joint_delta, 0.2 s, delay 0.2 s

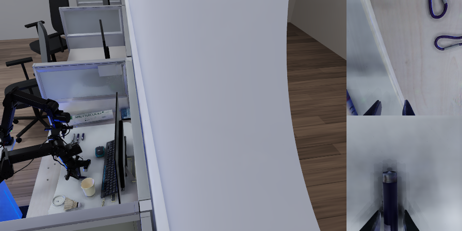R joints 20 143 139 -70 9 33, 517 -138 69, 25 -7 -97, -24 -97 1, 23. L joints -16 115 100 -72 -4 78, 386 193 95, 2 3 -100, -100 10 -2, 22. Camera 874 -1278 1305, 13 79 -60, 99 -16 0

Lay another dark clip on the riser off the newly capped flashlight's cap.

R501501501500502503501 L461440365568510480501
